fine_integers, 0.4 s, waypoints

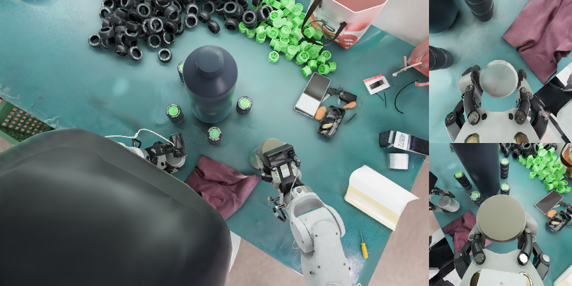R 361 -139 194, 53 67 -53, 78 -62 0, 72. L 218 107 44, 40 -40 -82, -70 -71 0, 69. Camera 195 -55 1007, 13 8 -99, 50 -87 0
36058,-13924,19413,-21873,-10535,-12112,7249,21757,10651,4386,25938,-10582,8058,6925

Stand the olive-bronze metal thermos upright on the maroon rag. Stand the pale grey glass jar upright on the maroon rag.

36050,-13913,18235,-21868,-10549,-12115,3137,21925,10553,3377,25930,-10606,8111,2926
